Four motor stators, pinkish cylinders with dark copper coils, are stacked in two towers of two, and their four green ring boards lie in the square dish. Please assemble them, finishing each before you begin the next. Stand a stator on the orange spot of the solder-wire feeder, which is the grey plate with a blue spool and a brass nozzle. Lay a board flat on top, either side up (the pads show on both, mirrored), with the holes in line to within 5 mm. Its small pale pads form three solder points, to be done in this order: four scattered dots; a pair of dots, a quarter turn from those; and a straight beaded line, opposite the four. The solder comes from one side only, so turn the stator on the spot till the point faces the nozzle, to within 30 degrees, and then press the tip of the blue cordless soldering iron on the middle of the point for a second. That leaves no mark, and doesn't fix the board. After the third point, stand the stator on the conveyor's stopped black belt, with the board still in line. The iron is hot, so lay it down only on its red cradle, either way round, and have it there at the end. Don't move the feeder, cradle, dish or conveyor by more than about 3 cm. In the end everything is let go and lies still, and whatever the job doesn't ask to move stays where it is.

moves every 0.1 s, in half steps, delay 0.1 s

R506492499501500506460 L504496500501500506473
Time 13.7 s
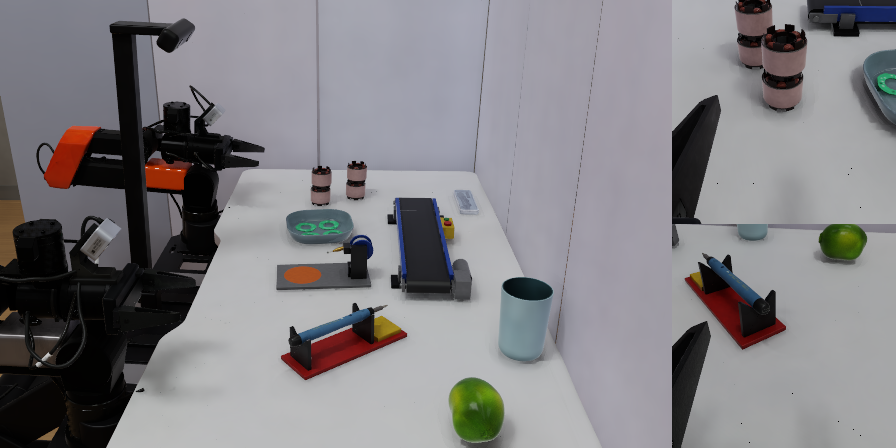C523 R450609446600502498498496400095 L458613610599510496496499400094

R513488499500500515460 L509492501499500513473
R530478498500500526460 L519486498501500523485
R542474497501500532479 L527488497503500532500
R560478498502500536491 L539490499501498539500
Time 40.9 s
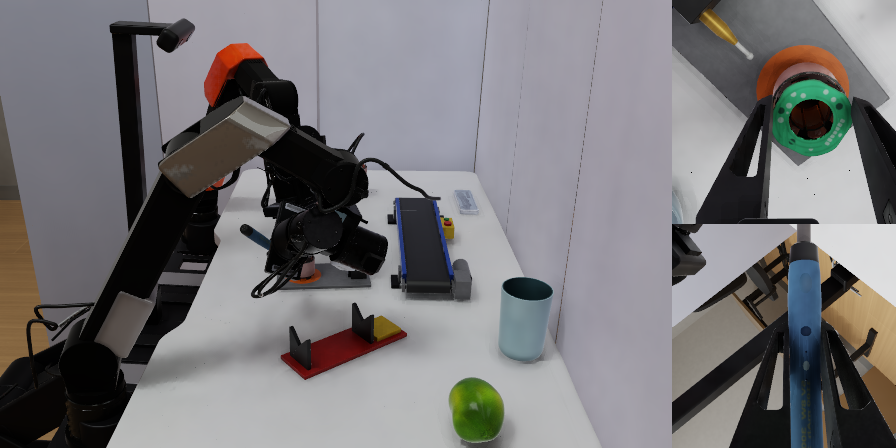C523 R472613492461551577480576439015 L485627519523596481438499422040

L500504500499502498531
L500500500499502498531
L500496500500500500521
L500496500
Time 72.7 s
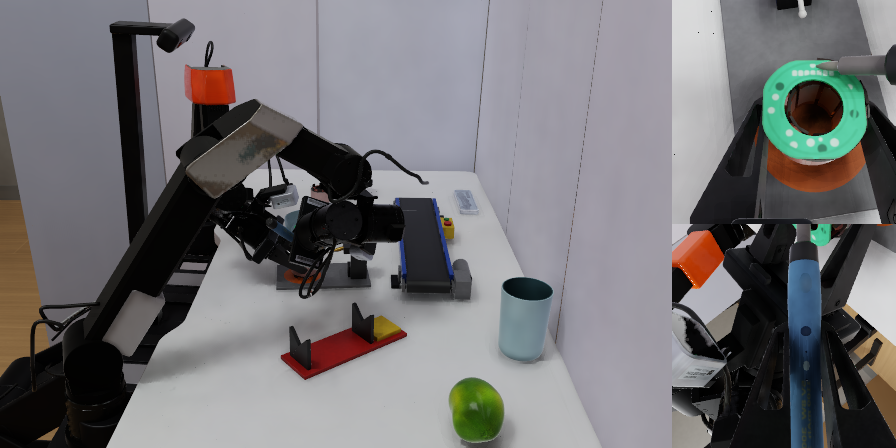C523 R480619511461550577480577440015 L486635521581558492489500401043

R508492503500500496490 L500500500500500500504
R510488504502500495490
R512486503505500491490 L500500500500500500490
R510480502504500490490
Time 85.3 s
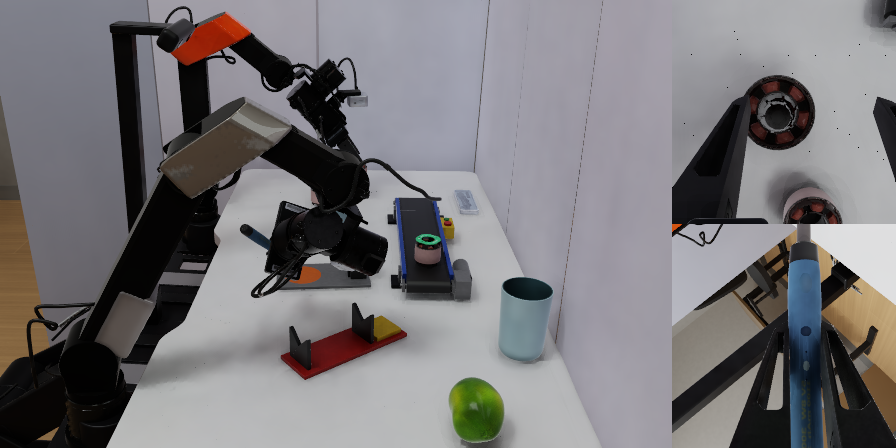C523 R472613492460550576480576439015 L512617617565575506509500400063

L495502519
L496502517501496502500
L496500517
L496502517
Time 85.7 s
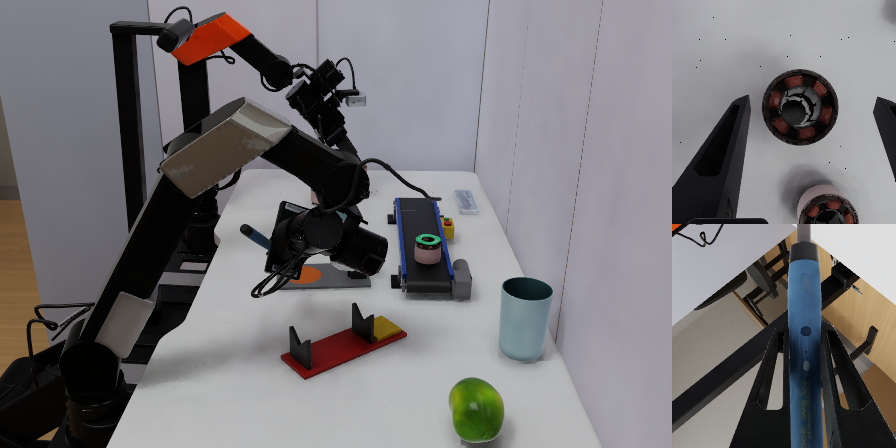C523 R472613492460550576480576439015 L511617621565576508512500401063

L497502512
L500500504
hold
hold
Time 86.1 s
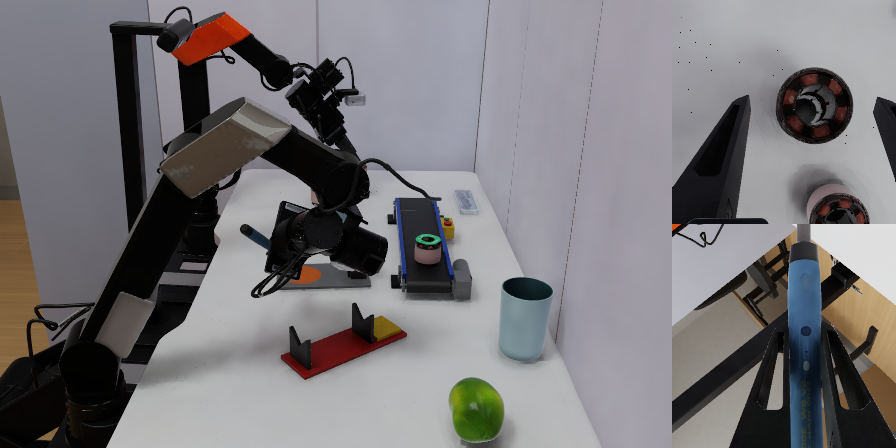C523 R472613492460550576480576439015 L511617622564576508512500401063

L506518499
L514536498
L510550498
L506556498
L501548497
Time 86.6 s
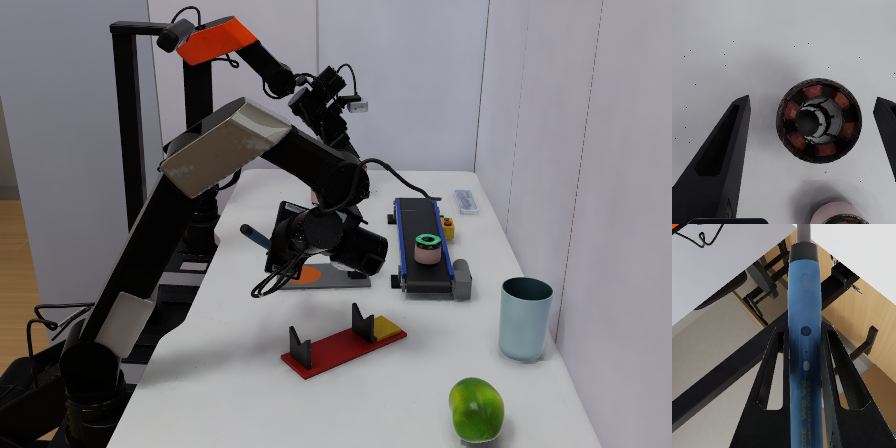C523 R472613492460550576480576439015 L513622623566575509512501401063

L498540496
L498524496499498503472
L499512498499498503472
L500504500498500501484
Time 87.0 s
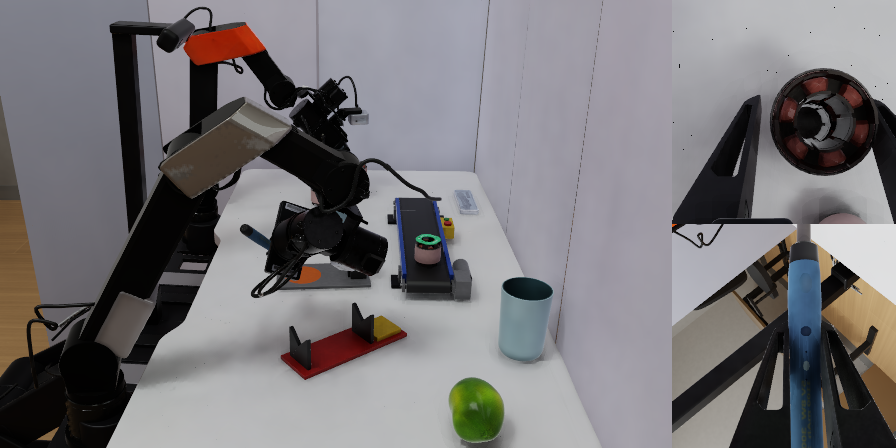C523 R472613492460550576480576439015 L513628622565576508513500401047

L500502500500500500493
L500502500500500500493
L500502500500500500493
L500476500
L500448500
L502456499
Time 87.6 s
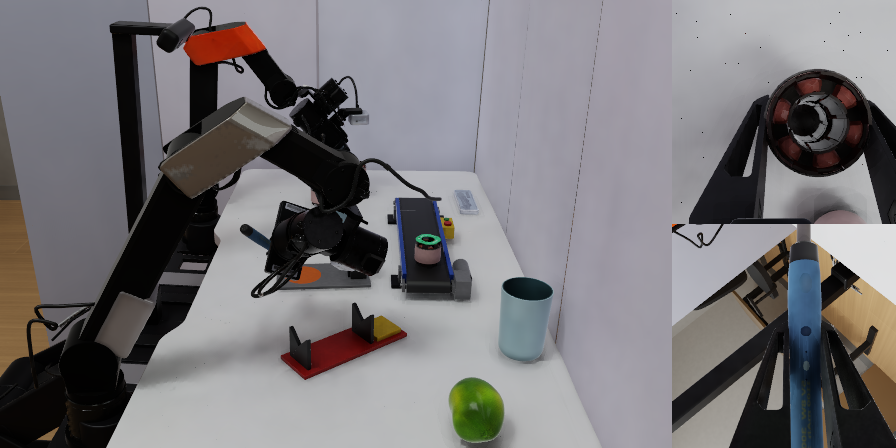C523 R472613492460550576480576439015 L512628622562578508513500401043

L509464501501500493490
L503484501
L503490501
L504488500
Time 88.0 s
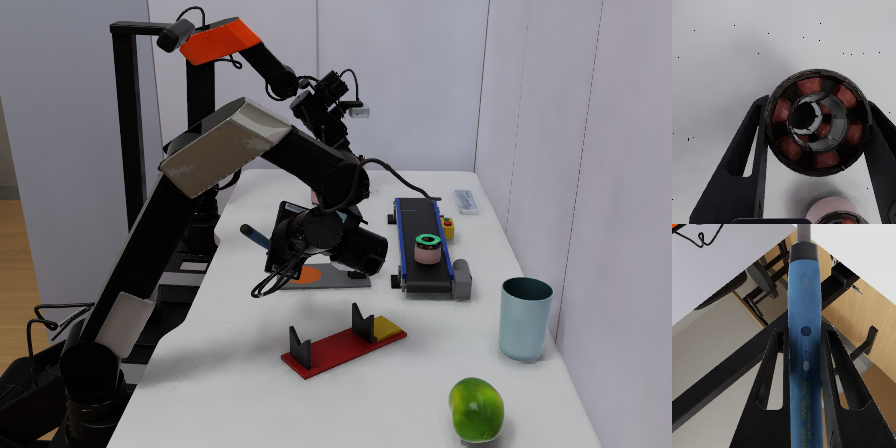C523 R472613492460550576480576439015 L512624622562578508512500401043

L504488500
L503490501
L501494502
hold
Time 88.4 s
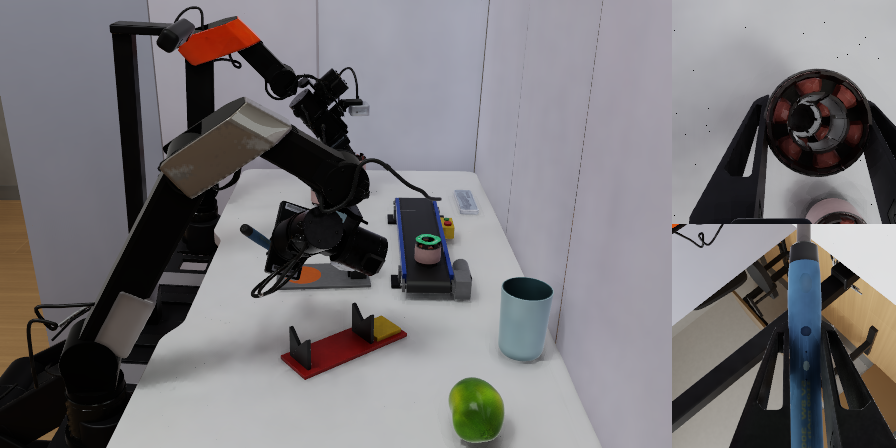C523 R472613492460550576480576439015 L513623622563577508512500401043

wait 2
L496500480500502500490
L490502461500506500490
L483506435500512500490
L480506424500516500490
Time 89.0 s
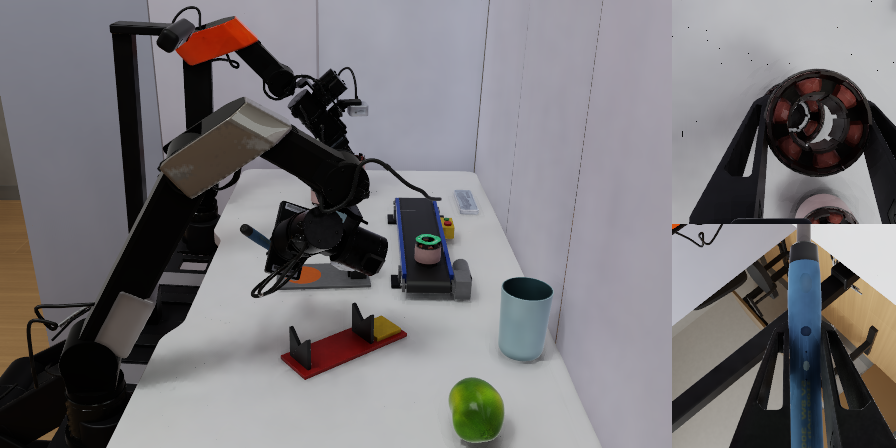C523 R472613492460550576480576439015 L512623618564577508512500401043

L480504428498516501490
L480504428499514498490
L479504426500514500490
L477506416500518500490
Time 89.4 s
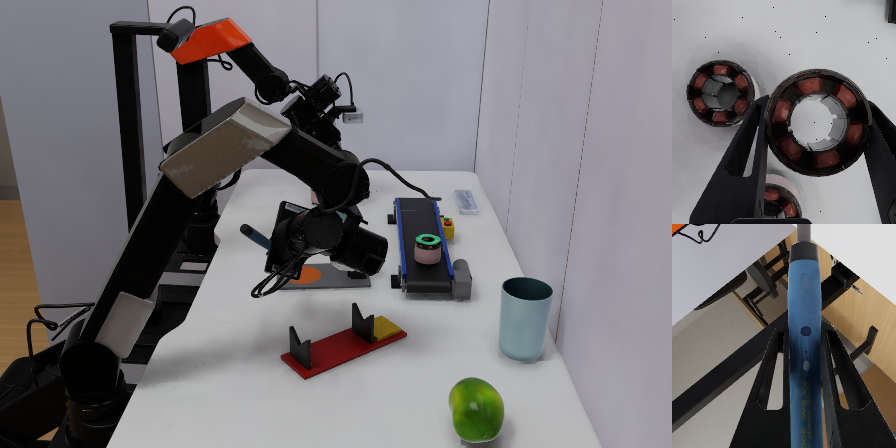C523 R472613492460550576480576439015 L508624604564577502503500400043

L485506444500514500490
L485506444500514500490
L481506434500512500490
L476508417498518501490
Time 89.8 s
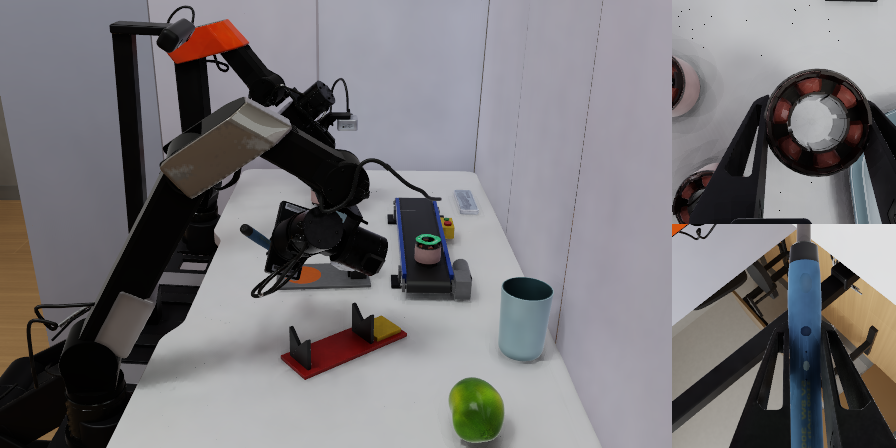C523 R472613492460550576480576439015 L505624595564576498497501400043

L483506444498514501490
L484506446501512502490
L482508436501512502504
L477512416501518502490
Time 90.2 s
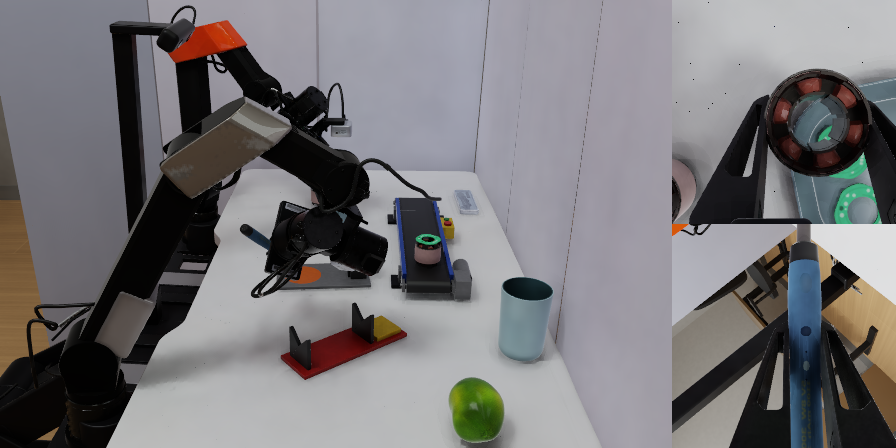C523 R472613492460550576480576439015 L502625582564576492488500401043

L485510444501512502493
L483510444501512502493
L481508434501512502493
L476512419501518502490
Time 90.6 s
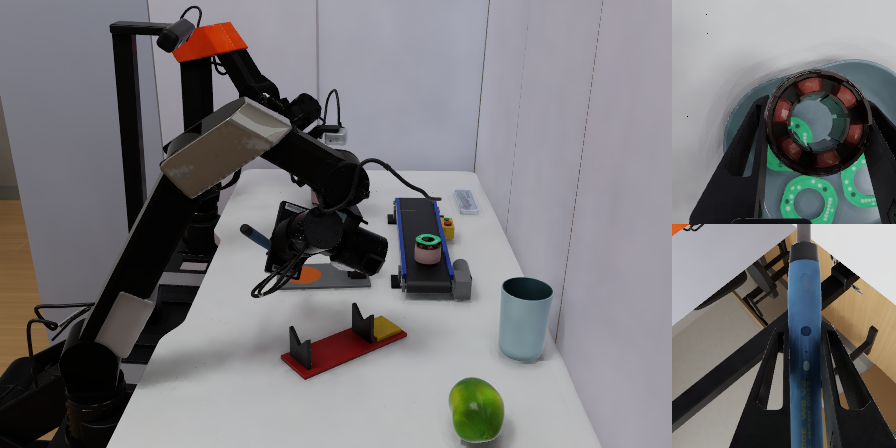C523 R472613492460550576480576439015 L500625573564576488482500402043

L483510444503514501490
L484512446503512501490
L482510436501512502490
L476512419501516502490
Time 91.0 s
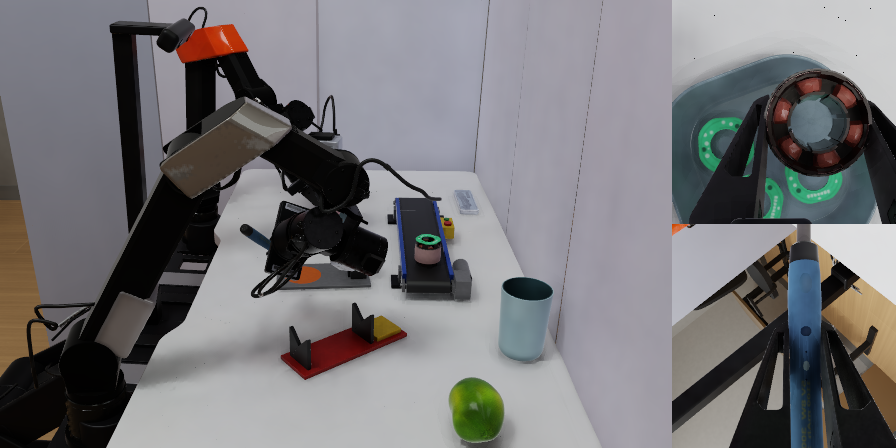C523 R472613492460550576480576439015 L496626560563576482474499404043

L482512447503512501490
L480514448503512503490
L480512437503512501504
L476512419501516502490
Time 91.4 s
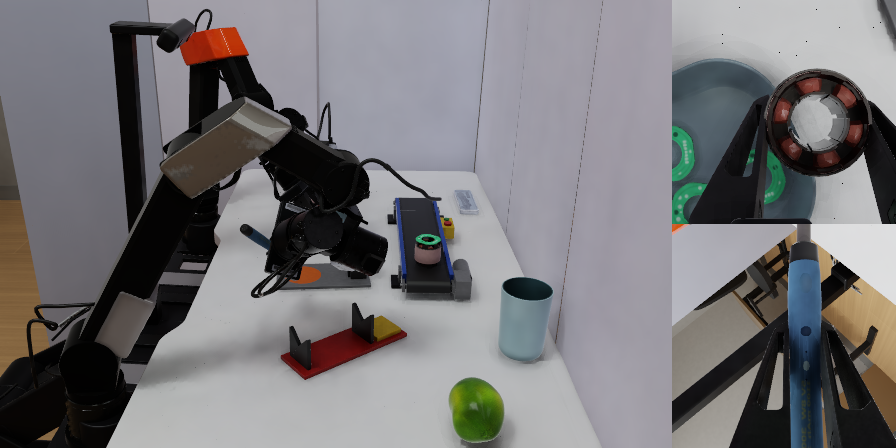C523 R472613492460550576480576439015 L494627549561576478467500406043

L482514447503512501493
L481516450503510503493
L478514438503512501493
L474512420501516502490
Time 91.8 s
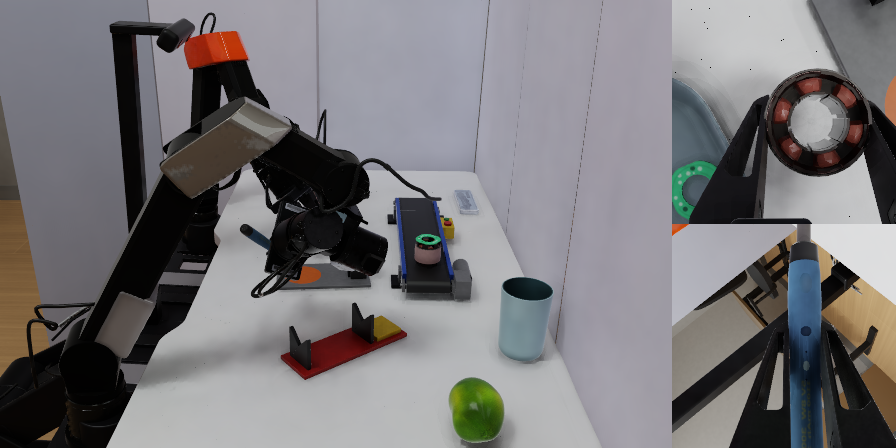C523 R472613492460550576480576439015 L491627538559576474460500408043

L481514450503510501490
L482518453503510501490
L483518451503510501490
L481518445503510501490
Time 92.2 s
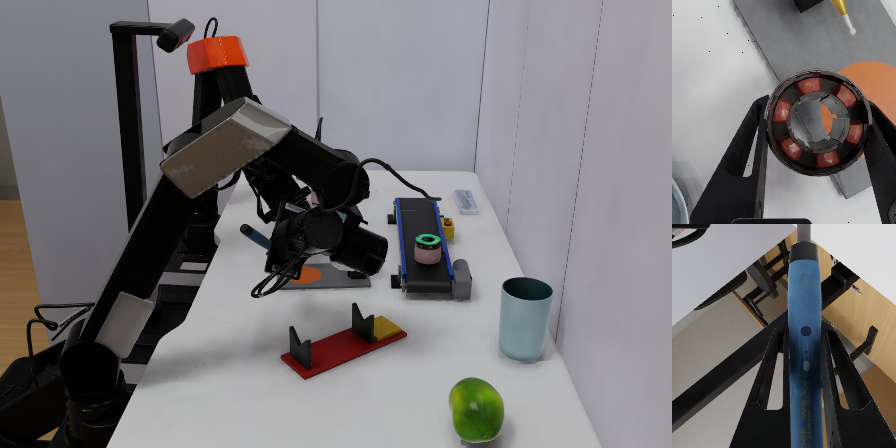C523 R472613492460550576480576439015 L488629528557576470454499411043

L486518467503508501490
L488522477503506501490
L491524480
L489524479503504501504
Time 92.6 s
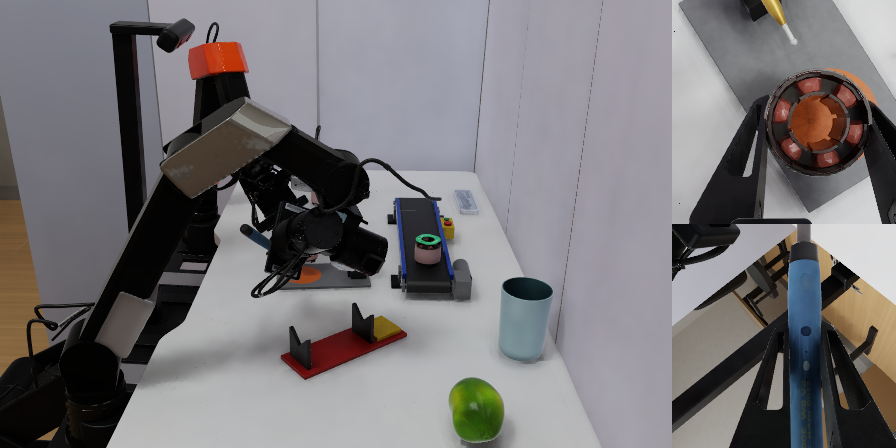C523 R472613492460550576480576439015 L487631523556576468451500413043

L491520484503504501490
L494518492503504501493
L496518495500502500493
L497522499500502500493
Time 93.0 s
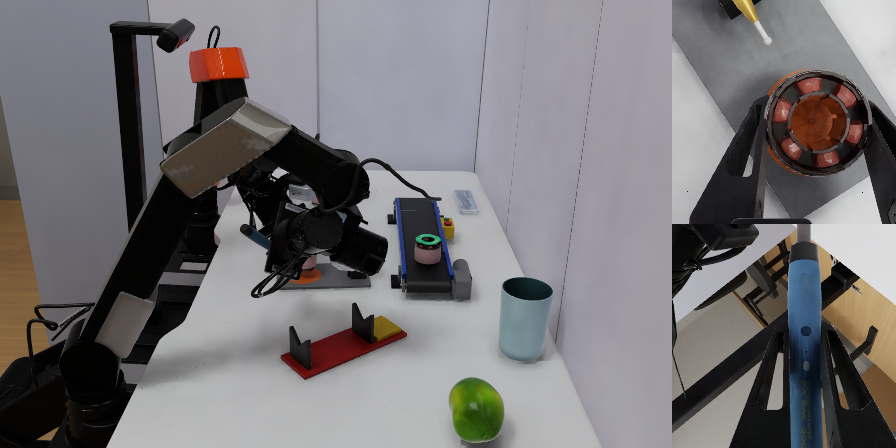C523 R472613492460550576480576439015 L486633520556576467450499413043

L496520500
L496520502
L496520500
L496516500503502501525
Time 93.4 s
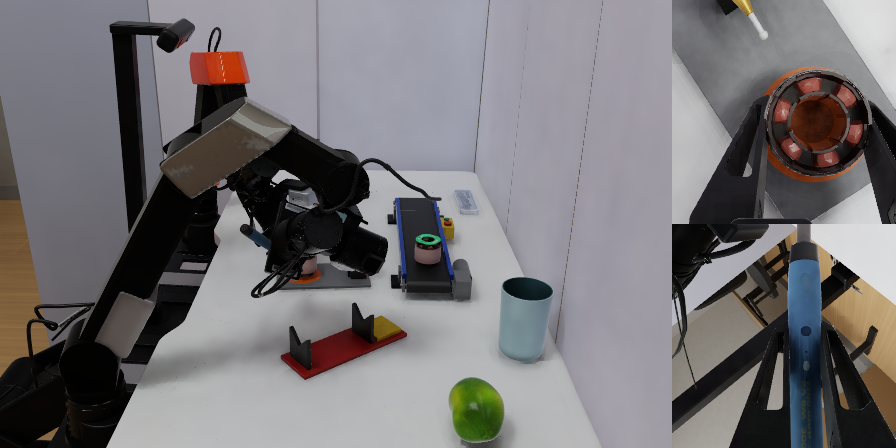C523 R472613492460550576480576439015 L486636520556576467450499414043

L496512502503502501525
L496508502503502501517
L494510502
L494510502
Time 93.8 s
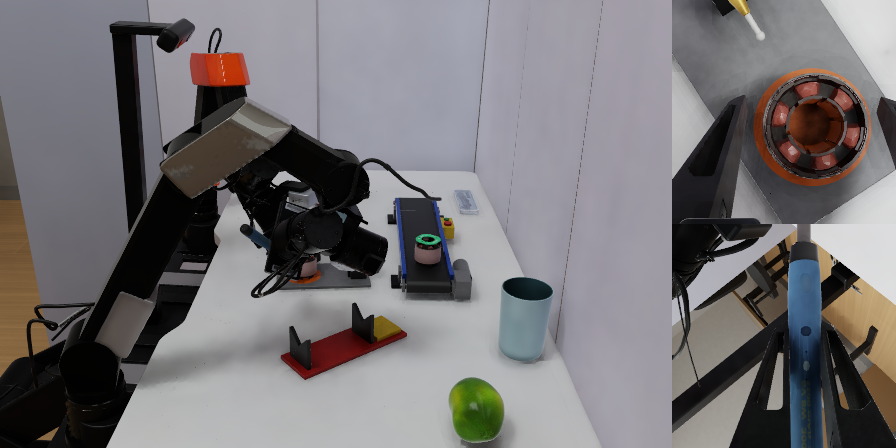C523 R472613492460550576480576439015 L486636520556575466450499414067

L494510502
L496506502
L498504501
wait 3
L493492503
L486482508
L477466512
L473450514498498501500
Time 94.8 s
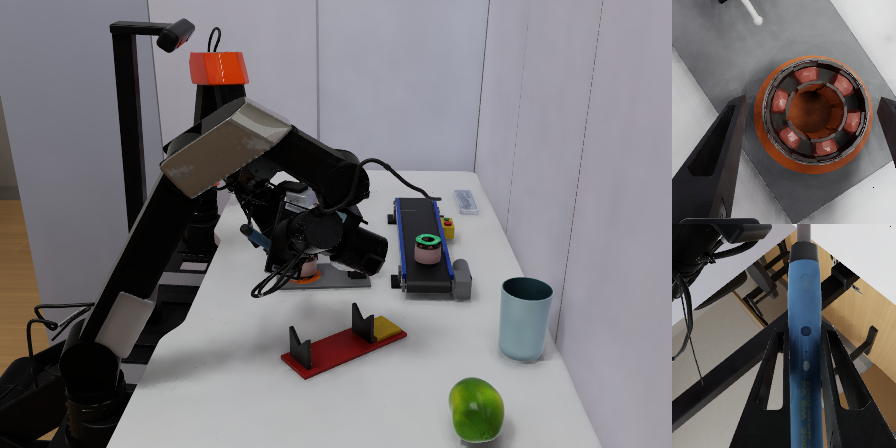C523 R472613492460550576480576439015 L484636521555577467448501414067

L471444523500498504483
L473442529501500506483
L488458549501500508491
L499474564502500510500
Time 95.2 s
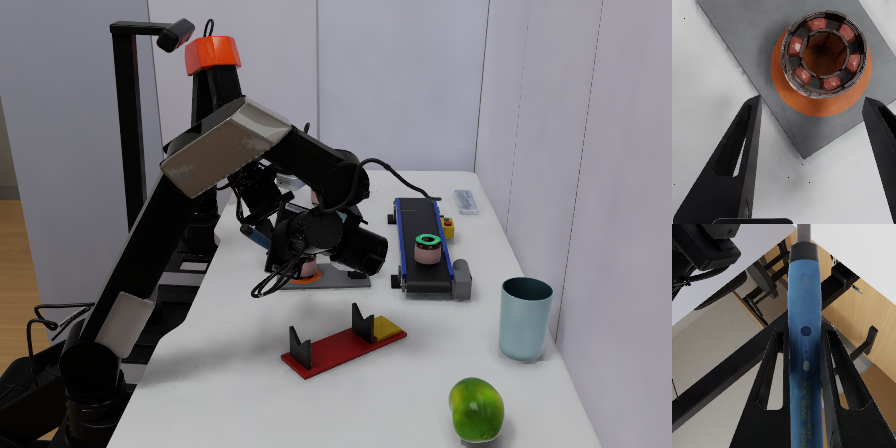C523 R472613492460550576480576439015 L478628527550581469448500415051

L508484549501496506500
L510490554503496507500
L508494564505498511500
L511498582507496512500
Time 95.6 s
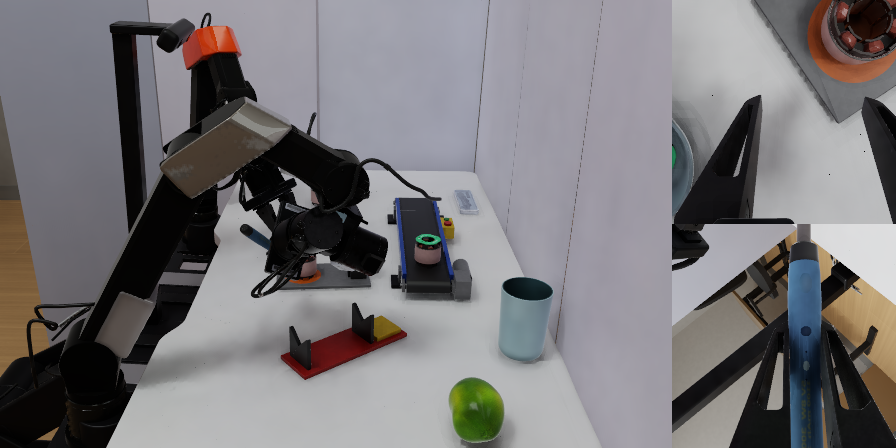C523 R472613492460550576480576439015 L478627536546584472448500415051

L512492558503496507500
L510492559503496507500
L509496568506498508500
L511498582507496512500
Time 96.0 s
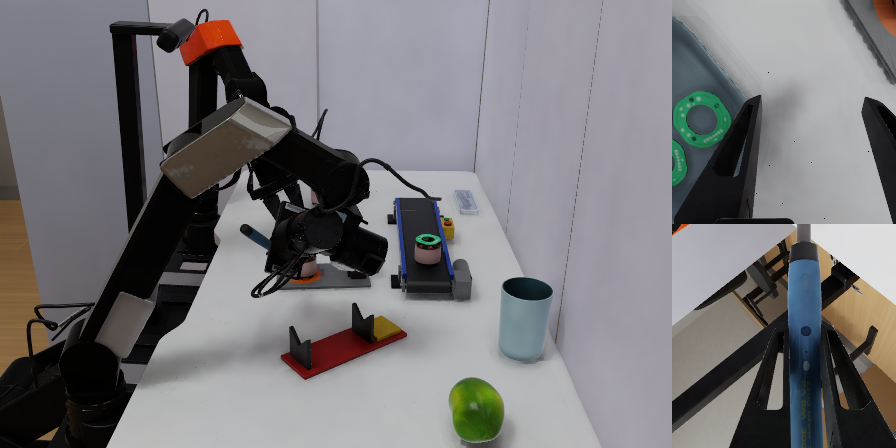C523 R472613492460550576480576439015 L479627548539589475447500415051

L511496561503494507500
L511498563503494507500
L509502566507498510500
L510502570507494510500
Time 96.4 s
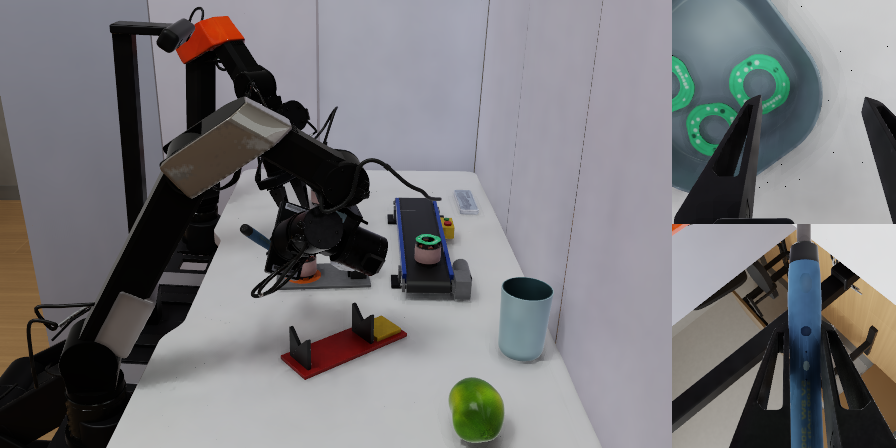C523 R472613492460550576480576439015 L481628562531593480447500415051

L510500554505494507500
L508506544502496506500
L507510536
L507512532503496503500
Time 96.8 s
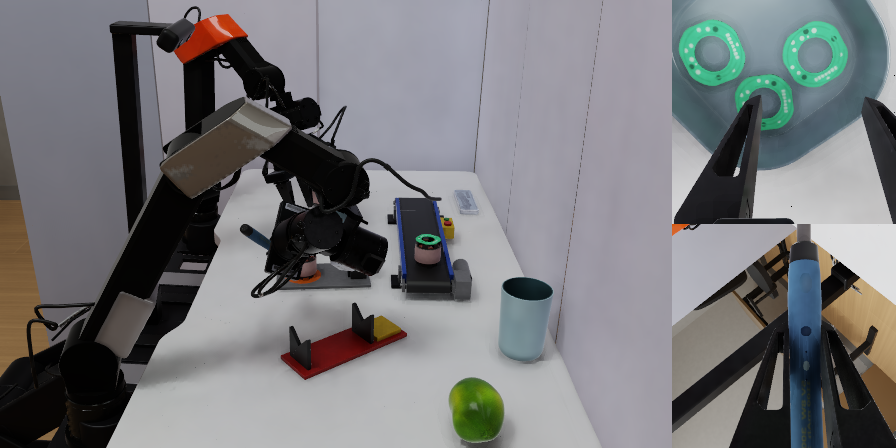C523 R472613492460550576480576439015 L482630570527595483448499415051

L506510524
L505508517501498502500
L503508516
L505510513
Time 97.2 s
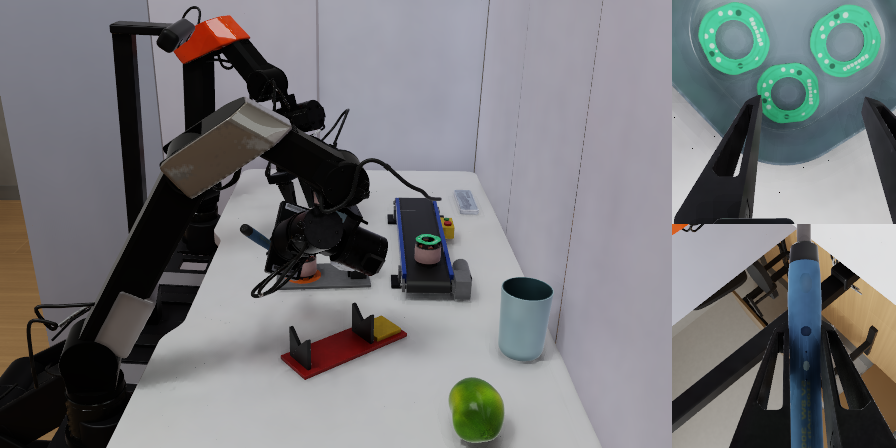C523 R472613492460550576480576439015 L482631574526595484448500414051

L505512511
L504512509
L502508506
L502504504
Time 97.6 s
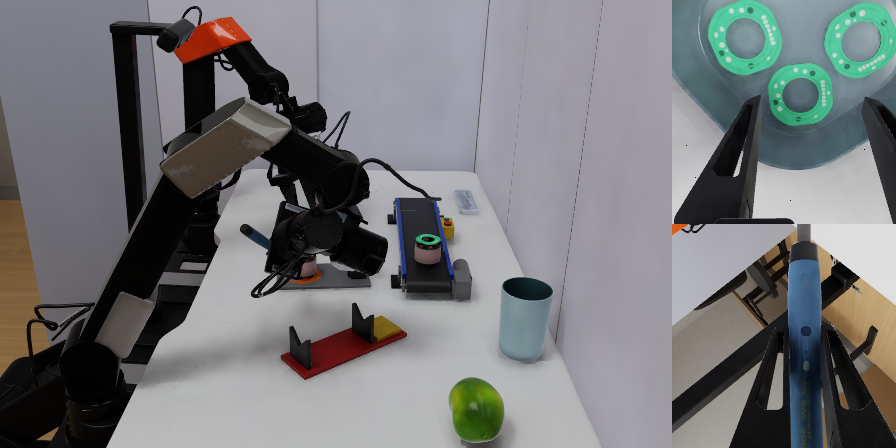C523 R472613492460550576480576439015 L483633575527595484449500414051

hold
hold
L500514504
L499524509
L498524510
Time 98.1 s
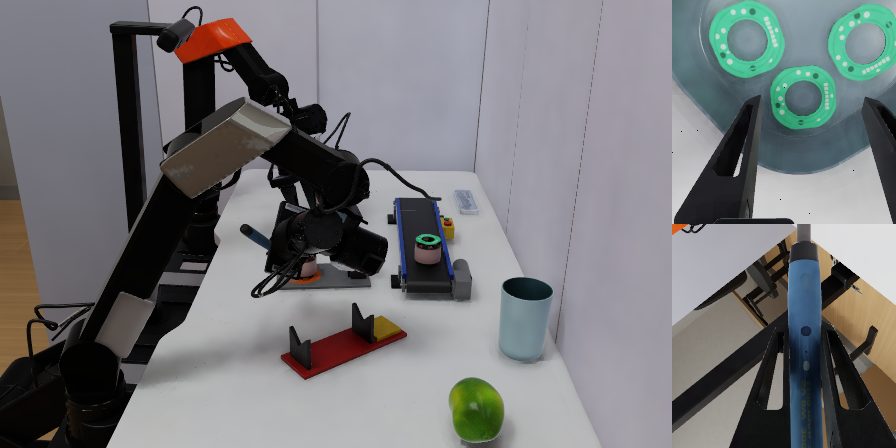C523 R472613492460550576480576439015 L483634575527595483449500414051

L499520507
L501518502
L499518503
L499514503
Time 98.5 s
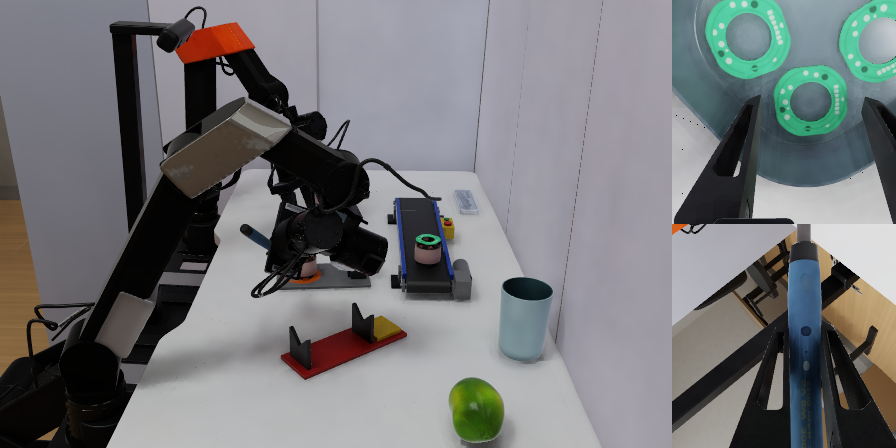C523 R472613492460550576480576439015 L483638576527595484449500414051

L499514503
L501514502
L500518500
L500514500
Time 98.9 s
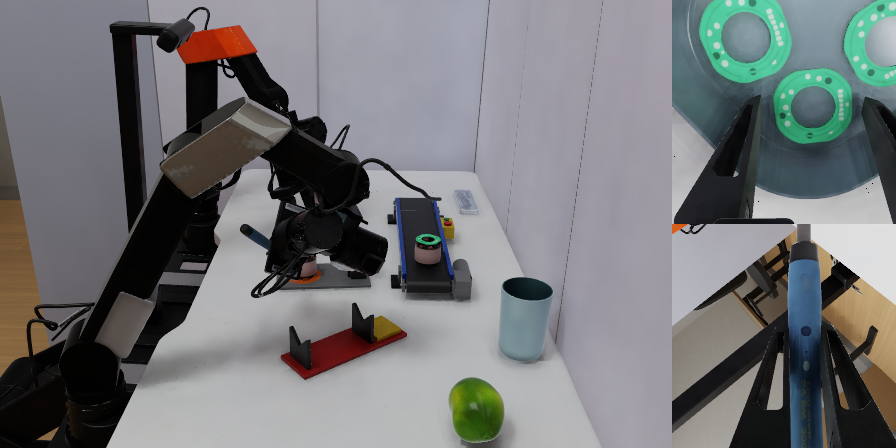C523 R472613492460550576480576439015 L483641576527595484449500414051

L498508501
L497506503
L495506504
L497506503
L497506503
L497506503
L497506503
L497506503
L497506503
L497506503
L497506503
L497506503
L497506503
L497506503503500503495
L497506503503500503495
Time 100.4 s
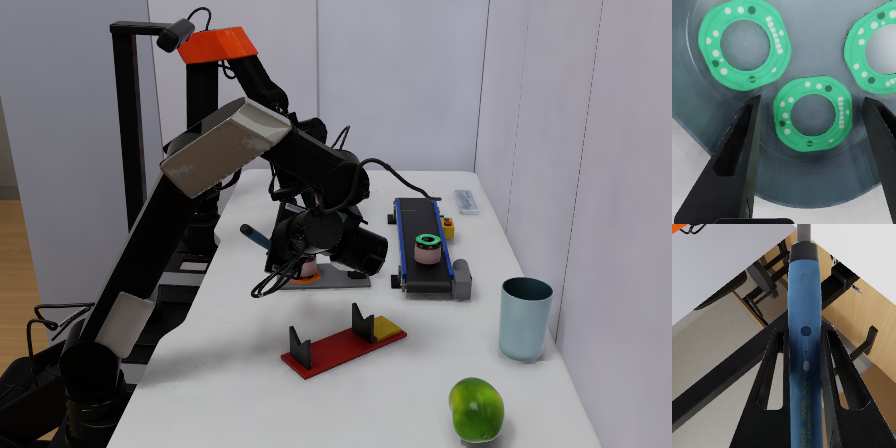C523 R472613492460550576480576439015 L484641576528594483449499414050

L496506502502500504490
L495506504502500504490
L495504504503500503490
L495504504503500503490
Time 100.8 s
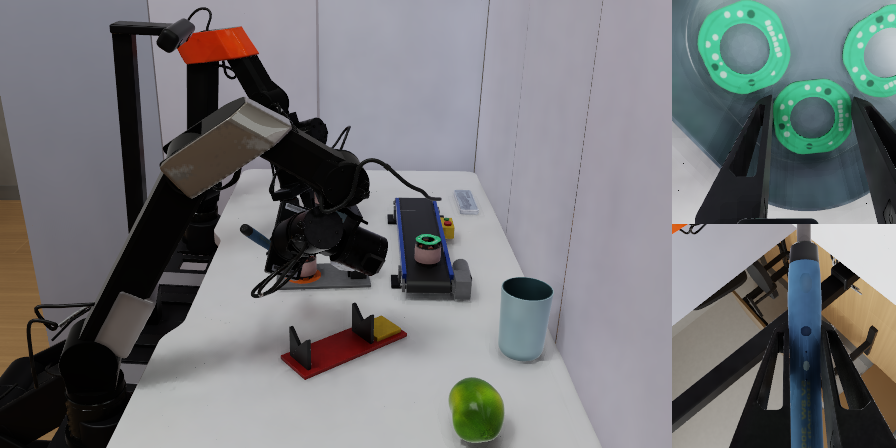C523 R472613492460550576480576439015 L484641576528594483449499414039

L495504504503500503490
L495504504502500504495
L494504502502500504495
L495492504503500503495
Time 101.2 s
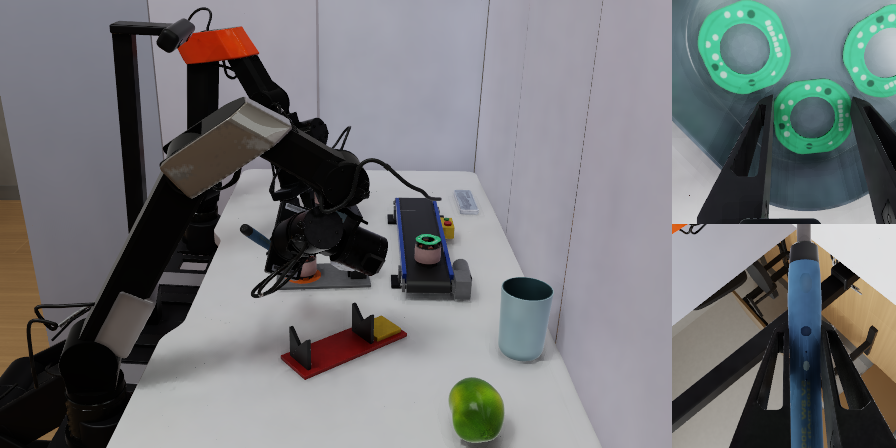C523 R472613492460550576480576439015 L484641576528595483449499414039

L495478504503500501505
L496454502
L505432496
L512442493494500492500
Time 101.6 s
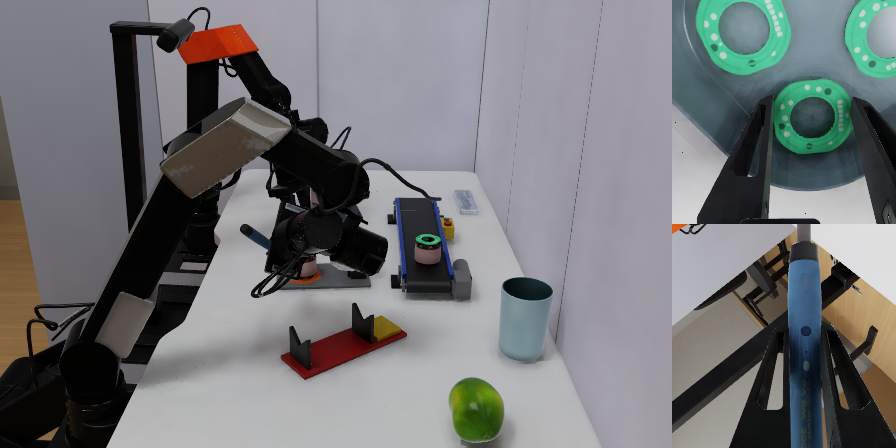C523 R472613492460550576480576439015 L481637578522597487449500414039

L514466492494498492500
L507484495496498495500
L507486495
L507488495
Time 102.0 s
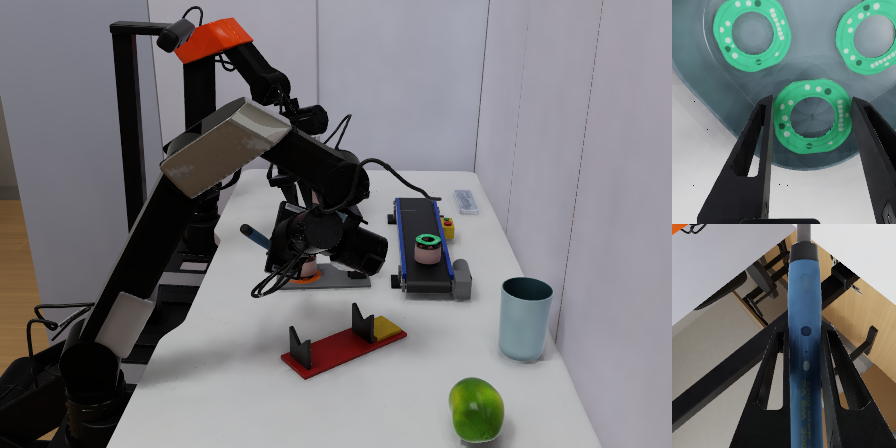C523 R472613492460550576480576439015 L482634577523596486449500414039

L507488495498500494500
L505490496
L504492498
L504494498
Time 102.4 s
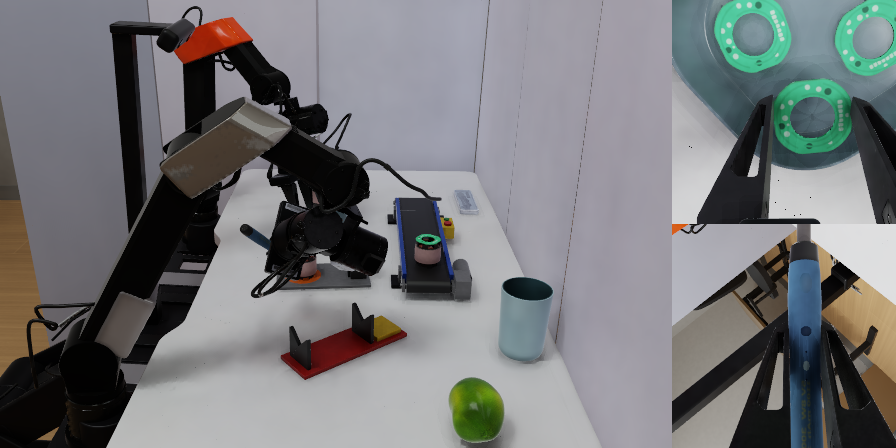C523 R472613492460550576480576439015 L482633577524596485449500414039

hold
hold
hold
L501496482500506500500
L502492464500512500500
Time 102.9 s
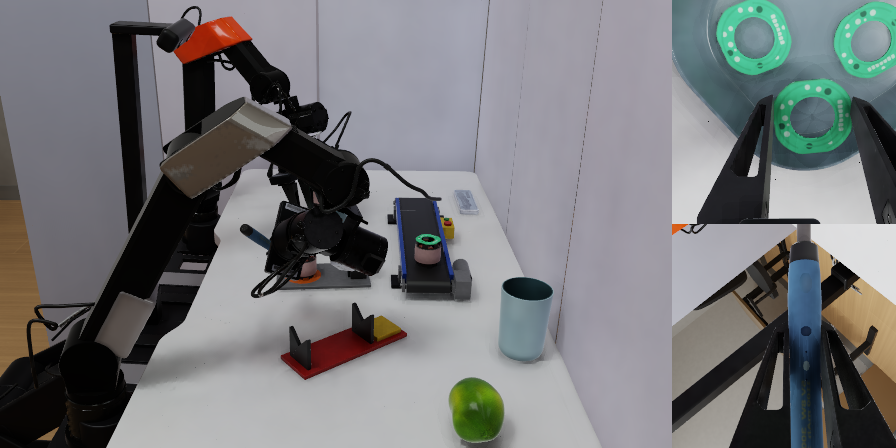C523 R472613492460550576480576439015 L483632576526595484448500414039

L504490442500522500500
L504492429501528502500
L503496440501524502500
L502496438503526503500
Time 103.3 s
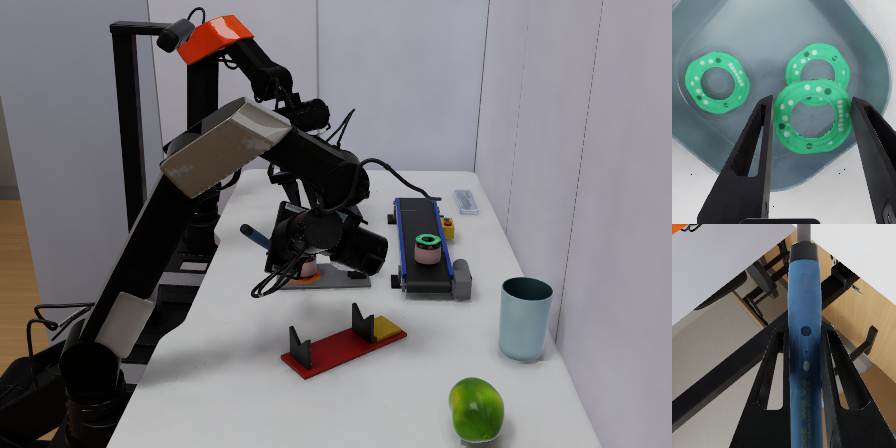C523 R472613492460550576480576439015 L485629565525595480437500422039

L501494432503528503500
L504494427501528502500
L502496428502530504500
L500496424502530504500
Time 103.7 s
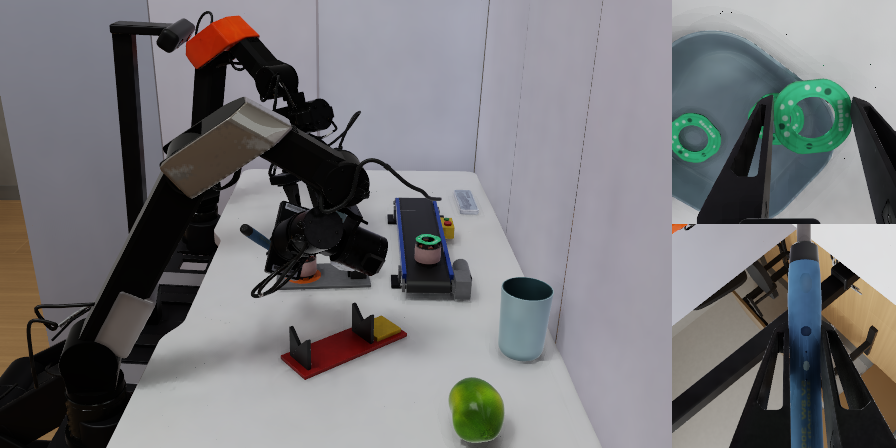C523 R472613492460550576480576439015 L485626553521595477424500435039

L502496428501528502500
L502498428503530503500
L503498425503530503500
L503498425502528504500
